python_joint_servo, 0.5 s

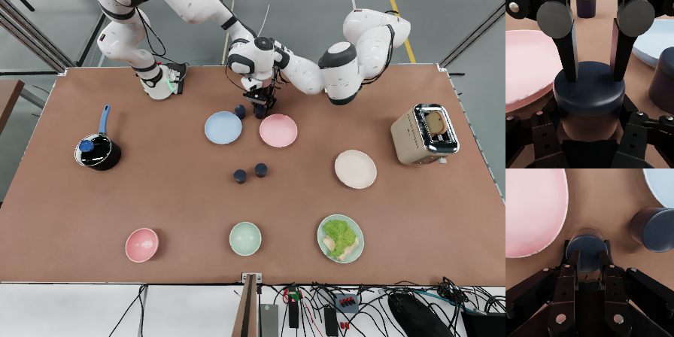R joints 64 26 9 -115 -8 140 96, 168 49 77, 1 -2 -100, -29 -96 2, 28. L joints -24 80 -62 -140 143 57 -145, 172 51 22, 89 -27 -37, -29 -96 0, 60. Camera 822 24 940, -33 -1 -94, 0 100 -1
right.servo_j([1.122, 0.448, 0.164, -2.009, -0.135, 2.437, 1.671])
right.gripper.move(0.028)
left.servo_j([-0.411, 1.395, -1.082, -2.446, 2.488, 0.994, -2.528])
left.gripper.move(0.060)

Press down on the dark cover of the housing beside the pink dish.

right.servo_j([1.109, 0.449, 0.171, -2.022, -0.120, 2.472, 1.654])
left.gripper.move(0.045)
